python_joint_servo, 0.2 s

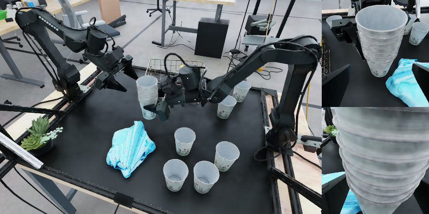R joints 7 102 47 35 0 0, -56 29 142, -11 94 -33, 99 12 1, 72. L joints -7 62 37 -4 0 0, -45 108 197, -12 -87 -49, -99 13 1, 79. Camera -550 -184 593, 70 24 -67, 32 -95 0
right.servo_j([0.127, 1.781, 0.823, 0.618, 0.003, -0.007])
right.gripper.move(0.072)
left.servo_j([-0.121, 1.080, 0.646, -0.072, 0.001, -0.002])
left.gripper.move(0.079)

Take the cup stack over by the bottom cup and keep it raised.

right.gripper.move(0.070)
left.servo_j([-0.115, 1.225, 0.328, 0.563, 0.008, 0.003])
left.gripper.move(0.080)
